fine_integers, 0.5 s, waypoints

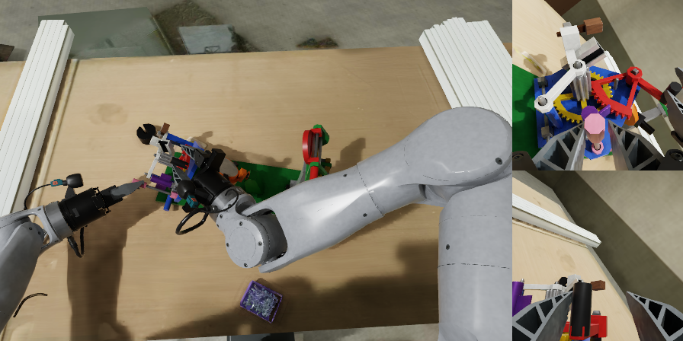R 424 155 205, 78 61 -16, 54 -51 67, 43. L 403 260 121, 51 -84 -19, -36 -41 84, 18. Camera 101 15 757, 46 -2 -89, -5 -100 0
42407,15498,20547,17928,15245,20097,4273,40252,25987,12061,18310,-32,7890,1778

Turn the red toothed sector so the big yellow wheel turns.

41013,15032,20349,17931,15253,20093,4114,39296,27389,12312,18310,-32,7890,3796
